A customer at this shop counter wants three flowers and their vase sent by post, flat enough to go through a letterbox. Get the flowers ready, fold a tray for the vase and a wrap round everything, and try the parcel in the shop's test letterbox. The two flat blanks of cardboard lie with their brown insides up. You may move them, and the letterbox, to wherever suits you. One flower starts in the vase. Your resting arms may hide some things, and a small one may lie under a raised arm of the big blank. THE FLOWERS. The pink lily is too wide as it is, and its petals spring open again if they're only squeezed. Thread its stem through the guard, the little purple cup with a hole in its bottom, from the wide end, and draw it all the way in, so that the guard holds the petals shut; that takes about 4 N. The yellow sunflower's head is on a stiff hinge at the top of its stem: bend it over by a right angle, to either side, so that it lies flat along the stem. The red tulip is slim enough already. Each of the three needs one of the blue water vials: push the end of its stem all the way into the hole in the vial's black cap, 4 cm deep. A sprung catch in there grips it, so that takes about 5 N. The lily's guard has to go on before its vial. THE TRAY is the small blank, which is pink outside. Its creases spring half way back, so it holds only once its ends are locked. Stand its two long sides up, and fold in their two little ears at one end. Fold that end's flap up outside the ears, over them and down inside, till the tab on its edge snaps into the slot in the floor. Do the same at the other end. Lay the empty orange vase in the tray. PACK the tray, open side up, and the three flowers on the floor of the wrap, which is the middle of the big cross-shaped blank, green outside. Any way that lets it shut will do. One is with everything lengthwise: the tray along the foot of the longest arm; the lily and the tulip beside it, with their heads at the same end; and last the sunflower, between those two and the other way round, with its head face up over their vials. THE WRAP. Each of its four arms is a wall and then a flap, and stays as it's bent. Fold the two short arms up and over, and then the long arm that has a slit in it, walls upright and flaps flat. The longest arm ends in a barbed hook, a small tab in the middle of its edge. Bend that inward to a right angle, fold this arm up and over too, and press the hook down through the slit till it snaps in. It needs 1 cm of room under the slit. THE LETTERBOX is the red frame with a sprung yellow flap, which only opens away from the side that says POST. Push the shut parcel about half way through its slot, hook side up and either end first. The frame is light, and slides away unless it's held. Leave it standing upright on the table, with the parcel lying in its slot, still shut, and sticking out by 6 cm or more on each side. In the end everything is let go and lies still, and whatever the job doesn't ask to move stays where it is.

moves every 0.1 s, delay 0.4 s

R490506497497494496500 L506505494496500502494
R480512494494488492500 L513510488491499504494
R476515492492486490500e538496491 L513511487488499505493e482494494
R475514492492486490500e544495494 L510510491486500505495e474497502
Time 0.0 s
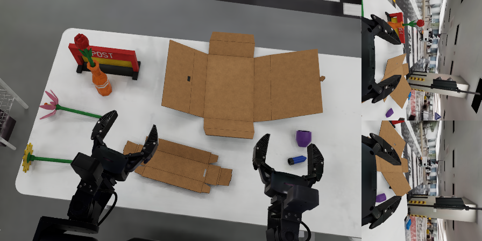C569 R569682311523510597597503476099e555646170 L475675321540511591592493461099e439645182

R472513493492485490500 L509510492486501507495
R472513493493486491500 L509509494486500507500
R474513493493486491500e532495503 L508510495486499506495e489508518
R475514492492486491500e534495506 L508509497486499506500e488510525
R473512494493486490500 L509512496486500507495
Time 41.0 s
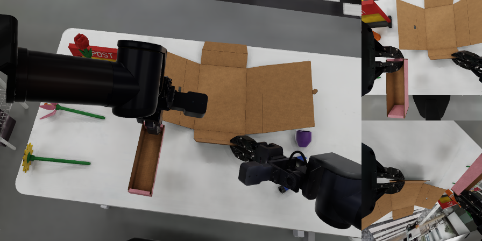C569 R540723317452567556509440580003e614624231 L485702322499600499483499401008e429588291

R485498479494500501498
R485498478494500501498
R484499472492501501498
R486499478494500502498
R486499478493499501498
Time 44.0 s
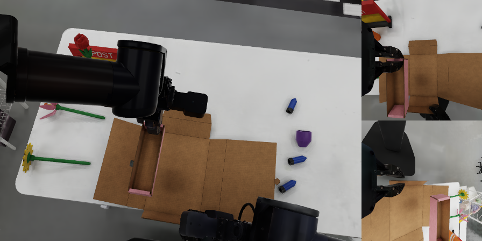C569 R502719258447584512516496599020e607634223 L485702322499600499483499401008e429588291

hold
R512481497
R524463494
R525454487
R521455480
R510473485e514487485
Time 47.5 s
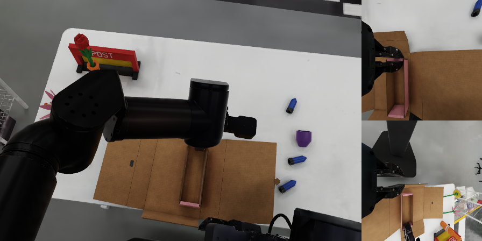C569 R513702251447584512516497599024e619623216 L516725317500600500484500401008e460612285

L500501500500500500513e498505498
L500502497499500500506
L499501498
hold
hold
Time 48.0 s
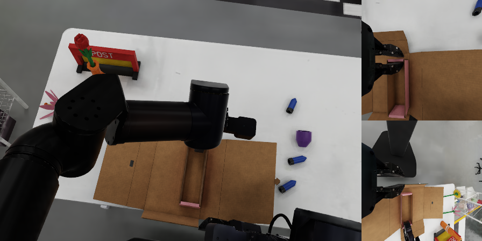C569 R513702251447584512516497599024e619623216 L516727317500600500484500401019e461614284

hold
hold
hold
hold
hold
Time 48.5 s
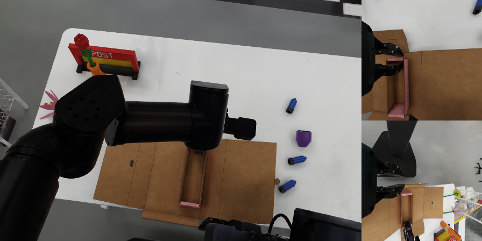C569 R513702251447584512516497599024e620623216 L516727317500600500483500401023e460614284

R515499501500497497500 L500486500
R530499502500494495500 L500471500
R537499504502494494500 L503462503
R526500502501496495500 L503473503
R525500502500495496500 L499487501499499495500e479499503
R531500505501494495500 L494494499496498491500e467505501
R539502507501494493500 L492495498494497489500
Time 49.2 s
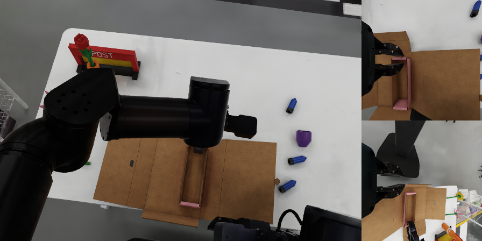C569 R523701252451586509510495599024e624617216 L516718316499600499484499401023e456611286

R526502504500496495500 L497495498496498492500
R526503507501496495505 L496496498496498493500
R531503507501494495505 L495496497496497490500
R539504510501494493500 L490495499496496490500
R527503507500496495500 L494497498497497493500
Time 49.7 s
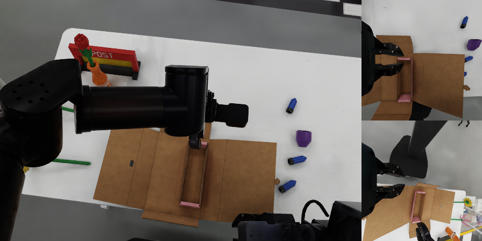C569 R536701253457590505500494600024e629607214 L513714317511599495486496401023e445610287

R526503508501496495500 L495496498497497493500
R531505510501494494500 L493496498496496491500
R537506513501494493500 L488496500496494490500
R526504510500496495500 L493497498497496493500
R526505511500496495505 L493497498498496493500
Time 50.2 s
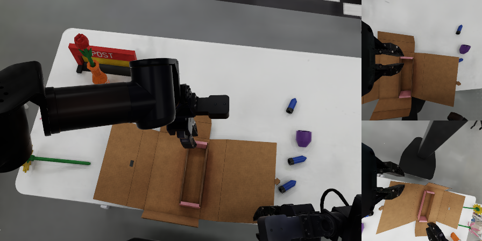C569 R550702257464593502490493599028e631601212 L510712316526596489491492401023e432611286

R530506514501493494505 L493495498497494491500
R536507516501493492500 L486497499496492491500
R525505511501495495500 L492498499498495494500
R523506514501494494500 L492498499498495494500
R528509517501492492500 L491496498497493491500
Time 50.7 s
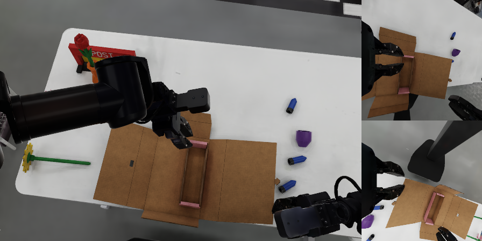C569 R565705263474597500476494597031e632598212 L505710315542590487499486401023e419612281

R529509522501491492500 L484498499497491491500
R526511524501490491507 L484497498497490491500
R523513528502489489507 L484496498497488490500
R515511521501492492505e493516513 L487498498498491492500e481505480
R499512522500497497500e490519515 L487499497498492494500
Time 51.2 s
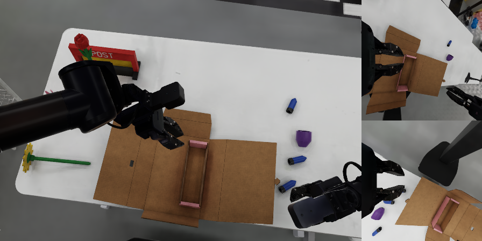C569 R578708269486599499464496593033e632598214 L500708315555583488507481402023e409613275

R487515526 L489497498497491493500
R481516529 L484498499497489493500
R491509518 L481498499497487492500
R498502507 L478498498497485492500
R502500502 L476499497496483492500
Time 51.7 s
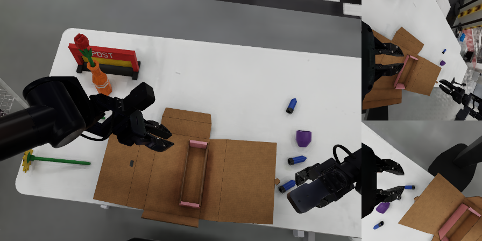C569 R583715282498600499451500587039e628605222 L492706314569572497523474406023e397614264

R501500502 L477499496496483492500
L476500496496483493500
L476500496495483494500
L476500496495482495500
L477500496496482495500
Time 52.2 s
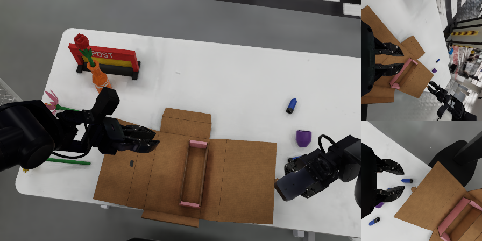C569 R580717286498600499452500587039e625610227 L481705314578562514543464417023e388612253

L477500495495482496500
L477501495494482496500
L478500497495483497500
L477501496495483498500
L478501496494482498500
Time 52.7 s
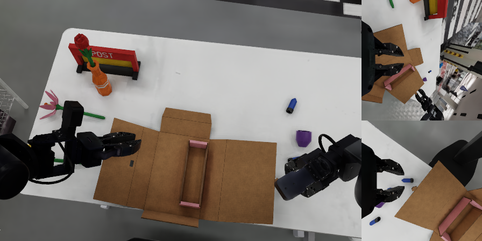C569 R580717287498600499452500588039e625610227 L468704313575556535564453439023e381608243

L478503494493482498500
L479502494494483498500
L479502495494483499500
L479502495493482499500
L480502495492482499500
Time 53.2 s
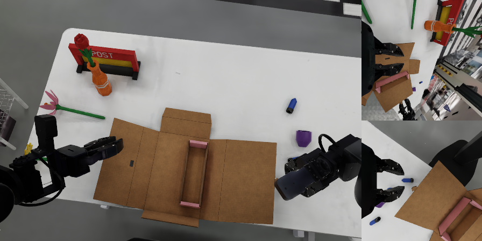C569 R580717287498600499452500588039e625610227 L457704312564557551576446465023e378604238

L480503495492483500505
L481502496493483500505
L481502496492483500500
L482502496492483500500
L482501497492484501500
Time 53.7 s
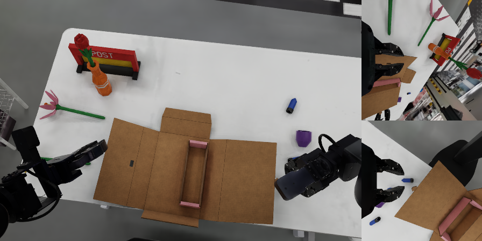C569 R580717287498600499452500588039e625610227 L446705311546563563581442499024e376600235

L482502497492484501500
L482501499492483501500
L484502499491483501500
L486501500491484500500
L486500501492484500500
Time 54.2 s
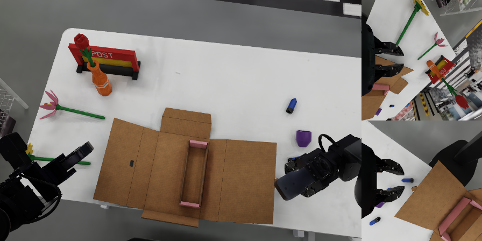C569 R580717287498600499452500588039e625610227 L435706309525573564577445533027e375598234

L485501501491484501500e502508499
L487502501491484501500e503510500
L486502500491484501500
L487503500490484501500
L488502503490484501500
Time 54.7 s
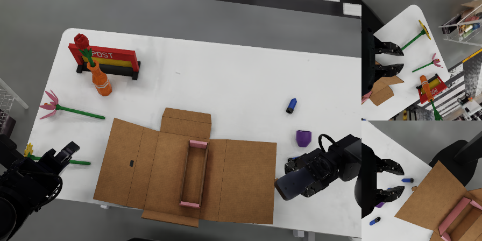C569 R580717287498600499452500588039e625610227 L425708307504584554563456564027e375599235

L488502503491485501500
L488502503491485501500
L489503502490485501500
L494501504495491501500
L495501504495492500500
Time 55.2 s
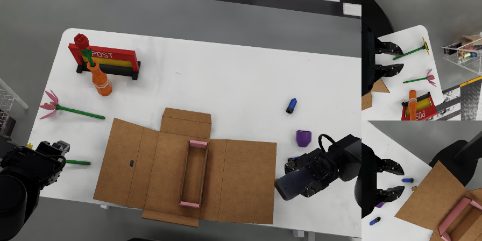C569 R580717287498600499452500588039e625610227 L418710306489593535542472586027e377604237

L494503500493490500500
L493502504494490501500
L494503502493490501500
L493503501492489500500
L494503502493489500500
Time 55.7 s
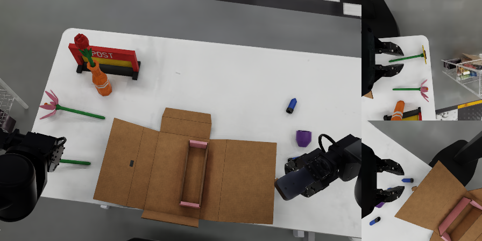C569 R580717287498600499452500588039e625610227 L413712305482597518523487596027e381609240

L496501503497494501500e506509503
L500500502
hold
hold
hold
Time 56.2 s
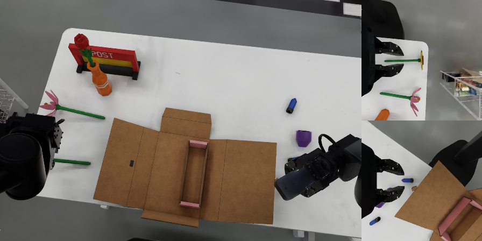C569 R580717287498600499452500588039e625610227 L410714305479598502506499600027e384614244

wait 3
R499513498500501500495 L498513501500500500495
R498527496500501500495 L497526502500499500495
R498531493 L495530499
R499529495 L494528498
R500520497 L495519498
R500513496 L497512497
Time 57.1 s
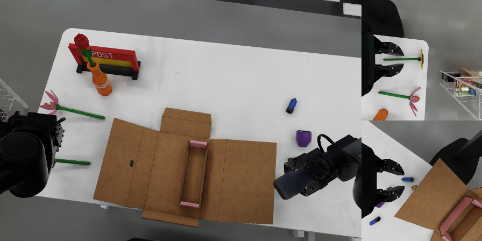C569 R580720287498600500452499588037e624611227 L410717306479598502505499600025e386616244

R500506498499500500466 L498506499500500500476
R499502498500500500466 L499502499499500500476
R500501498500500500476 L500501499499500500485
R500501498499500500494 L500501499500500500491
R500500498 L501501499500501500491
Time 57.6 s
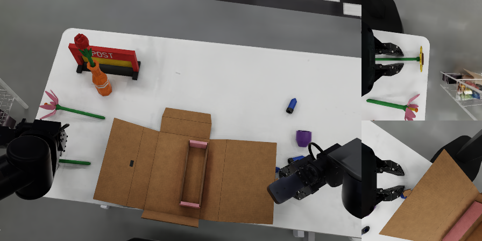C569 R580730286498600499453500588030e620616229 L408727306479598502504499600019e389621244

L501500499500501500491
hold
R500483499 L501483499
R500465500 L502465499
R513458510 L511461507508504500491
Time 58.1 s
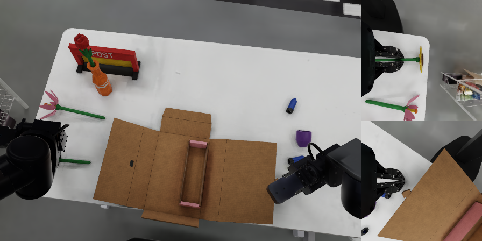C569 R580730286498600499453500588000e621616229 L408727306479598501505500600010e389621244

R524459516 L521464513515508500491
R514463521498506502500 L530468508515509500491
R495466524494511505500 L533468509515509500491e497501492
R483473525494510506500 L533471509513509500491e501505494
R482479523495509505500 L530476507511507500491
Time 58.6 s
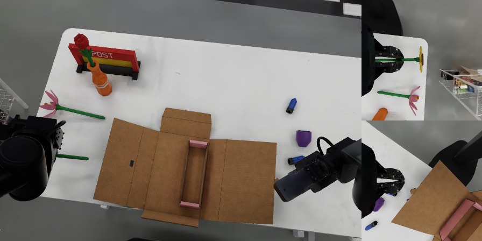C569 R583718286498600497452501588000e624611228 L410715307478597509509493599010e385616243

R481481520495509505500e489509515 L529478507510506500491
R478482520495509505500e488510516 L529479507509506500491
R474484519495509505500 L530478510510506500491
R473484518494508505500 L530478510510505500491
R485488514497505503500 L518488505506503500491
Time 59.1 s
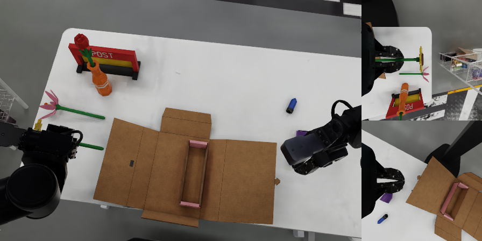C569 R578705295489599487466508594000e623609233 L425700313480591536523469592010e384616241

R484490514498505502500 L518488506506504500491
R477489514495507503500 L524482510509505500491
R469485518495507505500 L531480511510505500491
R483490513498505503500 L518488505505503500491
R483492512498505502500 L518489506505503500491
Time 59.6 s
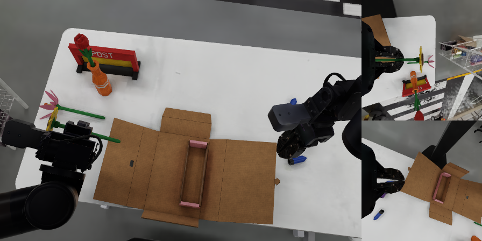C569 R567698302479596480478515596000e616612241 L437691317483585551532456584010e388621243

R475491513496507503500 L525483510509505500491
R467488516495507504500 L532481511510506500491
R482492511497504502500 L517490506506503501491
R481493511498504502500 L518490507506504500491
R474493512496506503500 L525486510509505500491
